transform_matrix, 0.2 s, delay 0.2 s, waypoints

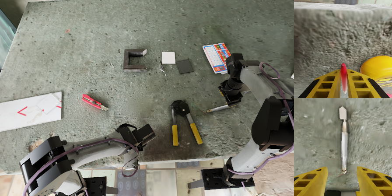R 330 -367 102, 2 -13 -99, -98 -21 1, 44. L 165 99 33, 25 8 -97, -9 99 6, 8. Camera -40 18 847, 48 -1 -88, -7 -100 -2
right matrix: 0.212 -0.977 0.016 0.330 -0.968 -0.212 -0.133 -0.367 0.134 0.013 -0.991 0.102; gripper: 0.044
left matrix: -0.965 -0.091 0.245 0.165 -0.073 0.994 0.082 0.099 -0.251 0.061 -0.966 0.033; gripper: 0.008

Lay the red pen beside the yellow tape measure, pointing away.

right matrix: 0.215 -0.976 0.017 0.331 -0.967 -0.215 -0.139 -0.367 0.139 0.013 -0.990 0.103
left matrix: -0.965 -0.061 0.255 0.167 -0.058 0.998 0.020 0.085 -0.255 0.004 -0.967 0.026; gripper: 0.000
